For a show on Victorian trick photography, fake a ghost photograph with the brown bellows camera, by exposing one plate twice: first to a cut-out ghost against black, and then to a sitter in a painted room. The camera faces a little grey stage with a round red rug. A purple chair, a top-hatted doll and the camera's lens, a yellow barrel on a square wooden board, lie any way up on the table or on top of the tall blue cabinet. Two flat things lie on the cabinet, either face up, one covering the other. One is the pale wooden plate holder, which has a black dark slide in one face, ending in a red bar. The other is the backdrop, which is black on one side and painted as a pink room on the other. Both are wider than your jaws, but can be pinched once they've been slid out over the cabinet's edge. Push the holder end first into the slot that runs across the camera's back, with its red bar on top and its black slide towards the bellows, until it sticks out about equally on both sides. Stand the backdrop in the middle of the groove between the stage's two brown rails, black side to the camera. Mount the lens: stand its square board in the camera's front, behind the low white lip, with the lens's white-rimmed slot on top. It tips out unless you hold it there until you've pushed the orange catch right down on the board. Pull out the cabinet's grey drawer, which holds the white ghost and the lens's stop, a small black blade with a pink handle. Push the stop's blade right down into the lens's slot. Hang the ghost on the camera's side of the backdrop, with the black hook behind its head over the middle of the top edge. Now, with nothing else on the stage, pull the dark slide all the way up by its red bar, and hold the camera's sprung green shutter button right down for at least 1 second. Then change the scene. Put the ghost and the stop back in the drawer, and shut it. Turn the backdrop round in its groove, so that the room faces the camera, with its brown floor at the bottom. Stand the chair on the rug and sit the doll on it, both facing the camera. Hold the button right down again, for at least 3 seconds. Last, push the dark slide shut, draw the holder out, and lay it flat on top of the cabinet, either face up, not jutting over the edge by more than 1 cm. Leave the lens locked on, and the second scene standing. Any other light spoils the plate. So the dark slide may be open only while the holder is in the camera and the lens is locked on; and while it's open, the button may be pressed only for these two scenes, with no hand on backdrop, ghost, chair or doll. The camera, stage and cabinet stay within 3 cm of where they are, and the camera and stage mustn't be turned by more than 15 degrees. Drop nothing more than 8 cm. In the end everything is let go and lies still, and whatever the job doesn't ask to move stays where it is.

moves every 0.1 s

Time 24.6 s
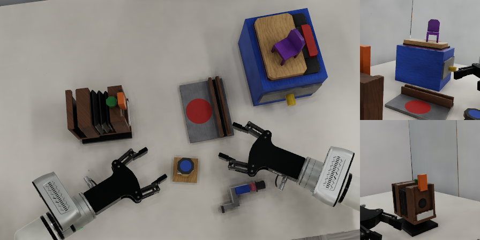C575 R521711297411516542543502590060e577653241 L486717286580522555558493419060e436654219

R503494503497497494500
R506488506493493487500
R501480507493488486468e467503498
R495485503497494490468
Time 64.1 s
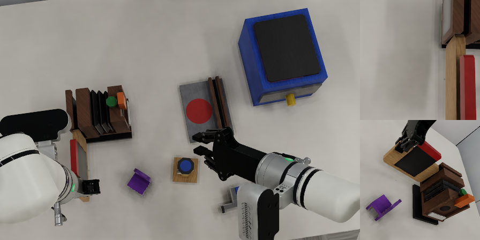C575 R506689291432560542490436576020e610638236 L453706272500600502599500512011e409616243

L499499512502500500490
L500498508
L500499505
L500499504
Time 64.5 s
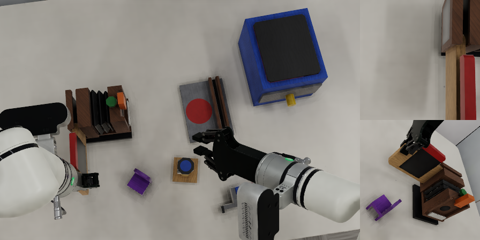C575 R506689291432560542490436576020e610638236 L453705274499600504599500512011e409616244

L500502504503499500490
L500504505506499500490
L500504503504500500490
L500504503504500501490
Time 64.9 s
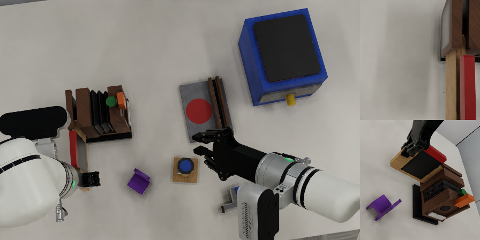C575 R506689291432560542490436576020e610638236 L453707276499600509599500513011e409617242

L500505504505500501490
L500504503504501500490
hold
hold
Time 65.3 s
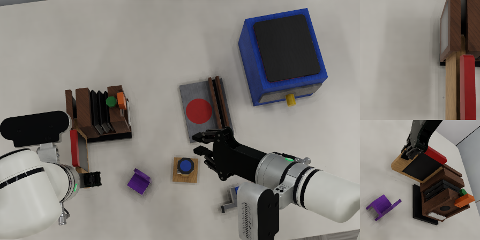C575 R506689291432560542490436576020e610638236 L453708277499599514599500513011e408618242

hold
hold
L498500508500500500508
L497500516
L497499522
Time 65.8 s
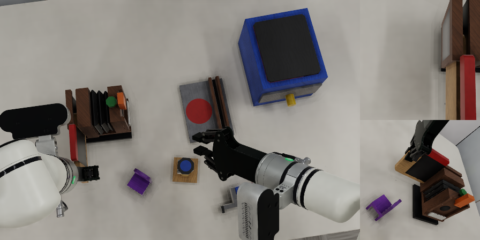C575 R506689291432560542490436576020e610638236 L452708281499599513599500512011e409618243

L499499521
L499499521
L499499521
L499499520
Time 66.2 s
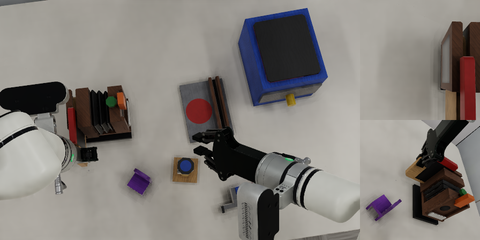C575 R506689291432560542490436576020e610638236 L451708289499599513599500512011e411617246

L499500517
L499500513
L500500508
L500500507
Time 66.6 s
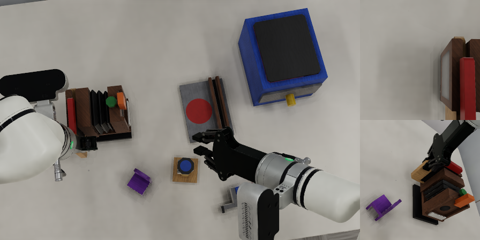C575 R506689291432560542490436576020e610638236 L451708293499599513599500512011e413616247

L499500508
L499500509
L500500508
L500500508
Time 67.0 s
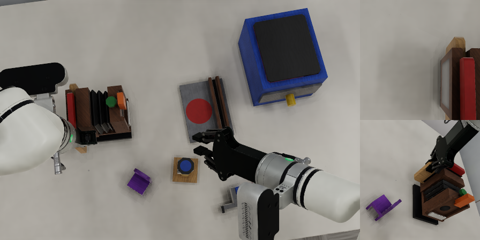C575 R506689291432560542490436576020e610638236 L450708295499599513599500512011e414616248

L499500508
L500500506
L500500503
hold
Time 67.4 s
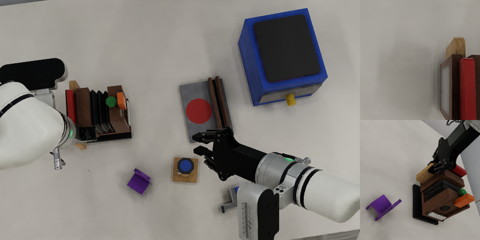C575 R506689291432560542490436576020e610638236 L450708297499599513599500512011e415616249

hold
L500500501500500500514
L500500501500500500510
L501499500500500500506
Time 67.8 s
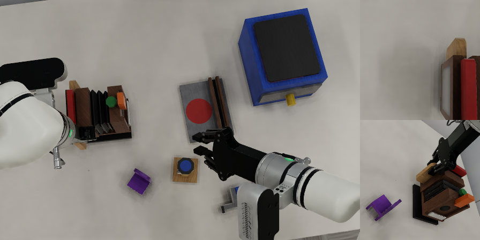C575 R506689291432560542490436576020e610638235 L450708297499599513599500513021e415616249

hold
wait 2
R506501510497506502500 L500485498
R512501520494512503500 L501470496
R511502517495511502500 L498472499
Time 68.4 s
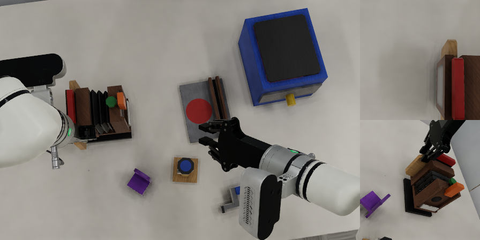C575 R508689296435561546499439579020e609639235 L451701296499599513599499512021e413613249

R510502518494512502540 L501479498506505499500
R514503524492515503540 L507481496512510496500
R515503528492517504528 L508481496515512495500
R515503527492517504508e484513497 L506482497515511495500
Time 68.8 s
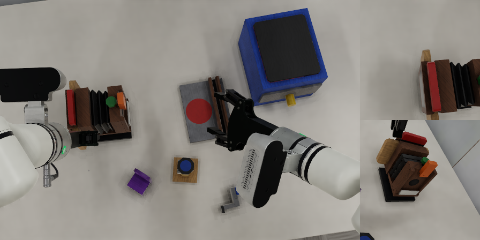C575 R515690306444563553520448583059e606643234 L456693295508595529600493497021e405611242

R514502527492516504500 L508484497515511495500
R514503525491517505500 L509486497515511495500
R514503526492517504500 L510489497514511494500e482512463
R514503527492516504500 L511490497514511494500e485515460
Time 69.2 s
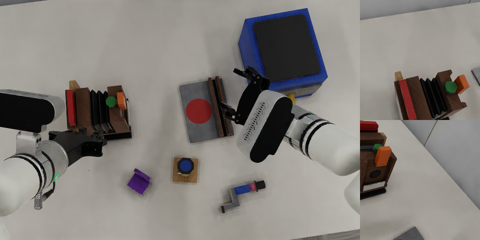C575 R522691318454567558544460581059e599647236 L461687294522586547596488477021e398613229

R513502527492516504500 L512493494514510493500
R514502527492516504500e478506514 L515493493514510493500
R513502527492516503500e477505516 L515496491514510493500
R512503526492517504500 L517497489514511493500
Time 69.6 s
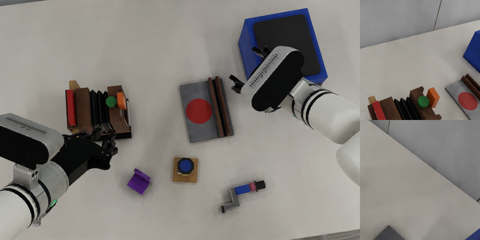C575 R529692329465572560565473571059e591648242 L468683293539571559590486458021e394619212

R512501527492516504500 L518498485514510493500
R514502528492516503500 L520498483514510493500
R513501528492516503500 L521499478513511493500
R513501527493516504500 L522497476514511494500
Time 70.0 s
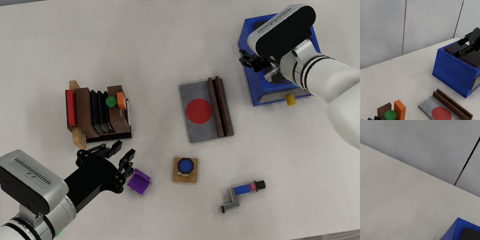C575 R535693341475577559582484555059e585646251 L477681286555553564580489441021e395622198

R513501526493515503500 L522497473513511495500e506506471
R513501525493515503500 L523497470512511494500
R508499519496510502500 L515498479507507495500
R508499516497508501500e497486517 L513498479506507497500
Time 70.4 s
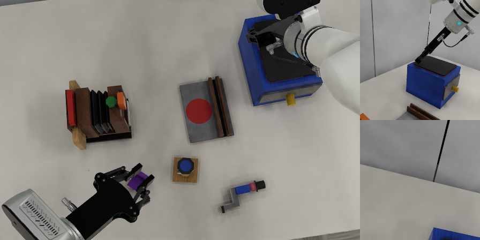C575 R539694349482581555591492540059e580641259 L485680276567540563570495429021e397624189

R509500516496509502500e497485517 L514497477507508498500
R510498517497508501500 L513499476506507498500
R507498513497507501500 L510499481505505498500
R503498508498504501500 L506500489503503499500e498497504
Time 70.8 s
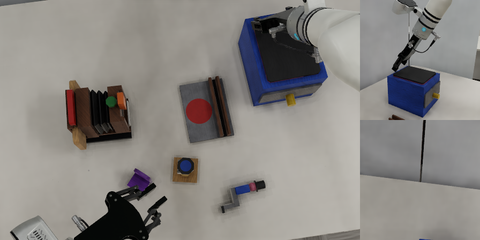C575 R543694354486584553595496531059e578636265 L490679268573533560563500423021e398624187

R503498509498504501500 L502500495e496496507
R505500510498505501500
R505498511499505501500
R504498508499504501500
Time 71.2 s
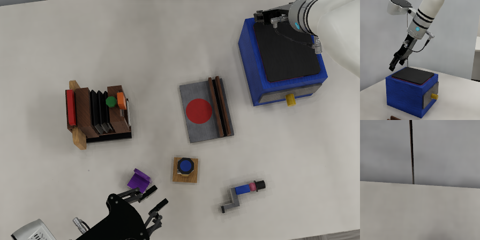C575 R544695357489585551597498525059e576633268 L490679268573532560563500423021e397623188

R504498507499504501500
R503498507499504501500
R503499507499503501500
R503498507499503501500
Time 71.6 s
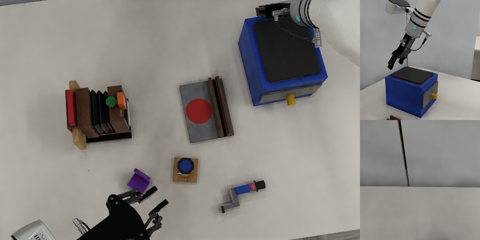C575 R546695359490586550598500520059e574631270 L490679267573533560563500423021e397623188

R503498506
R501498504
R500499502
hold
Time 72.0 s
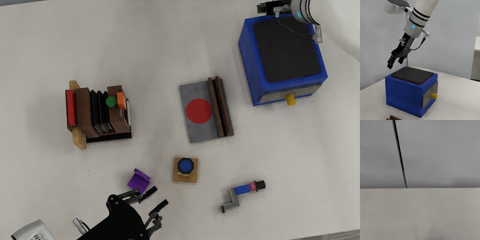C575 R546695360490586549598501518059e574630271 L490679267573533560563500423021e397623188

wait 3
R501504500
R501510499
R501515497
R500516497
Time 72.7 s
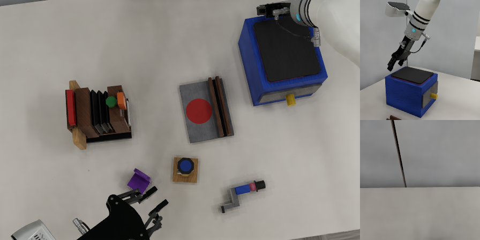C575 R546698360490586550598501518059e574631270 L490679267573533560563500423021e397623188

R501510491
R502504485
R504502482
R504503481
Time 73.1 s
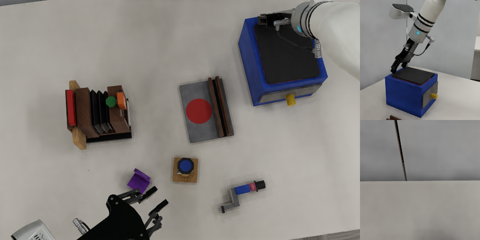C575 R547699356490586550598501519059e576635266 L490679267573533560563500423021e397623188

R504504480
R504504481
R503504487
R501491496
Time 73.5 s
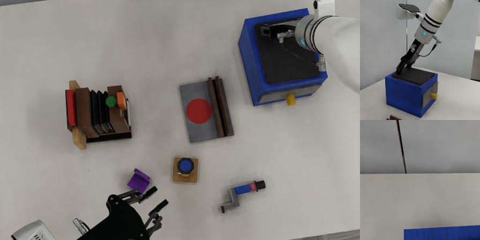C575 R548698350490586550598501519059e579638263 L490679267573533560563500423021e397623188

R500479502e502486512
R499481505e502488511
R501492503
hold
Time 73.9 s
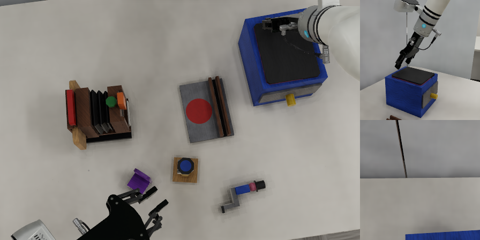C575 R548693351490586550598501518059e579635265 L490679267573533560563500423021e397623188

hold
hold
R498503509499501499500
R497504517499502499500
R495501520
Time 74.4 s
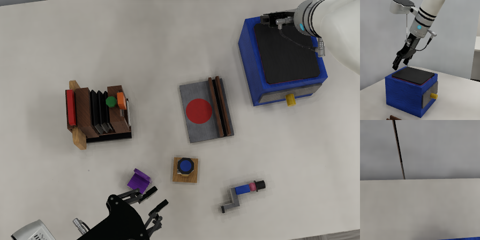C575 R547695355492587549599500517059e577633268 L490679267573533560563500423021e397623188

R497501516500502500500
R498500509
R498503504
R500506502
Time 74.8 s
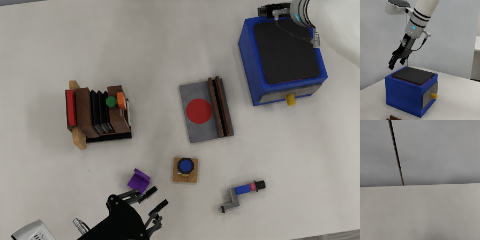C575 R547696359493587549599500515059e574630270 L490679267573533560563500423021e397623188

R500508500
R500507499
R500507499
R500508499
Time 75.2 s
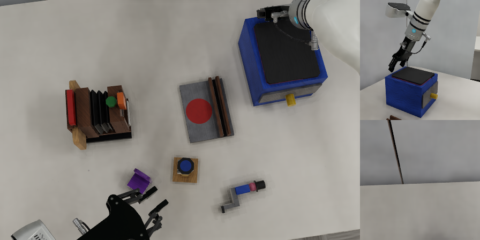C575 R547698359492587549599500515059e574631270 L490679267573533560563500423021e397623188

R500508499
R500506499
R501503499
hold
